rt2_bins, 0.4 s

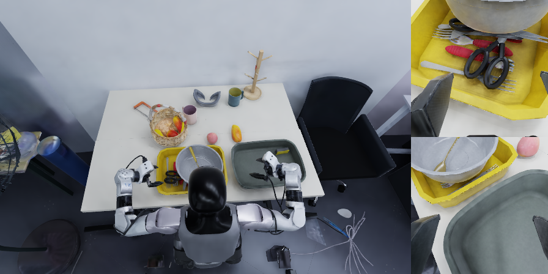R 243 -224 149, 39 77 -51, 84 -52 -14, 82. L 243 219 108, 29 -76 -59, -93 -37 1, 79. Camera -191 19 1071, 55 -2 -83, -4 -100 0

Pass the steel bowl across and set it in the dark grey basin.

0 128 128 128 128 128 128 0 123 107 150 191 100 59 57
